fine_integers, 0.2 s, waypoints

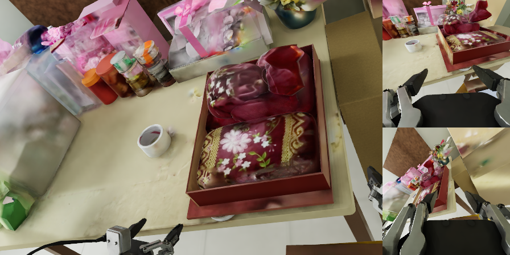R 428 -237 147, 90 27 -34, 1 -80 -60, 69. L 425 223 103, 85 -21 -47, -24 -97 1, 100. Camera 91 -242 705, 63 46 -63, 12 -86 -50
42762,-23745,14669,-21603,4396,-13619,6899,42519,22310,10333,25732,-3056,15335,10040

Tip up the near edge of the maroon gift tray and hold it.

42606,-22215,13417,-21323,5151,-12933,6054,42492,20303,9038,25902,-3332,14945,10040
